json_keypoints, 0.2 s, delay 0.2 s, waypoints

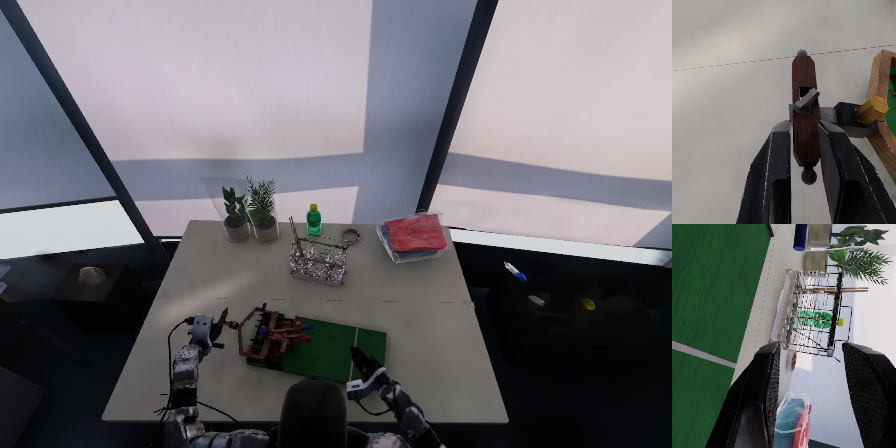R 262 -91 143, 75 62 -24, 19 15 97, 34. L 353 335 102, 85 -14 -51, -15 -99 2, 15. Camera -104 -17 1073, 69 -1 -73, 2 -100 3
{"right": {"points": [171.5, -164.8, 172.0, 256.4, -94.9, 117.0, 266.6, -87.0, 168.9]}, "left": {"points": [250.5, 351.6, 163.1, 350.1, 317.9, 102.8, 355.3, 352.1, 102.2]}}

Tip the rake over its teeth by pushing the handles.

{"right": {"points": [172.0, -164.5, 172.1, 256.7, -94.9, 116.5, 267.3, -86.9, 169.2]}, "left": {"points": [252.6, 354.7, 164.1, 352.9, 326.4, 103.8, 356.3, 346.1, 103.5]}}
